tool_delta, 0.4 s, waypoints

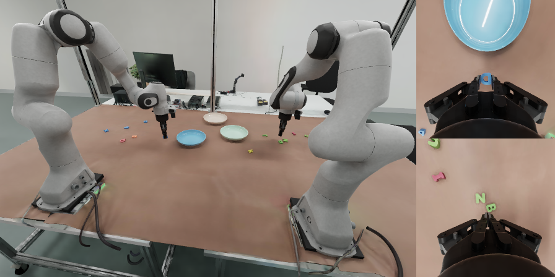R 483 562 976, 1 100 0, -35 0 -94, 1. L -276 559 946, 1 100 0, 26 -1 -97, 26. Camera 625, 0 53 85, 100 0 0

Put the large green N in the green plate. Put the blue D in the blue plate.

R500500500500500500499 L562503498500499500474
